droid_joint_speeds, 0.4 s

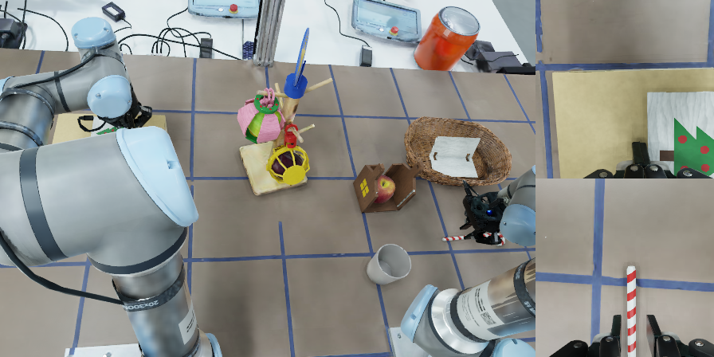R joints 47 -90 139 -139 -89 -137, 353 -516 51, 0 0 -100, 100 7 0, 25. L joints -74 -114 -95 -62 86 195, 626 388 114, 0 -9 -100, -2 100 -9, 0. Camera 1 199 954, 49 -16 -86, -8 -99 14

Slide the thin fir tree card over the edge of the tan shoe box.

[0.00, 0.00, 0.00, 0.00, 0.00, 0.00, 0.71, 0.03, 0.00, 0.01, -0.01, 0.00, 0.03, 1.00]
